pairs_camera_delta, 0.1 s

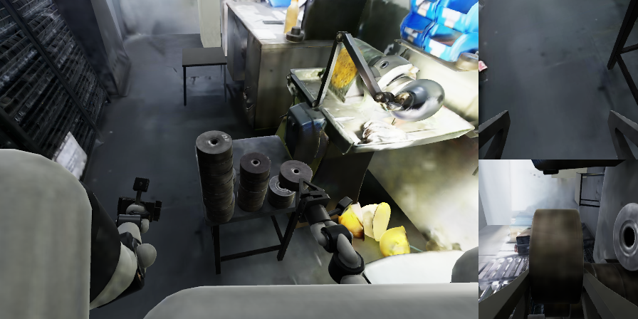R 184 79 703, -21 -67 71, -4 73 68, 40. L -345 163 857, -15 -5 99, 98 15 15, 89. Base. Camera 723, 4 -72 -69

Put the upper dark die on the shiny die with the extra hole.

R: position x=-4 y=+11 z=+21 rotation rx=-0.2 ry=-0.1 rz=-0.1 grip=-14 | L: position x=+0 y=+0 z=+0 | base forward=+0 left=+0 turn_left=+0.0
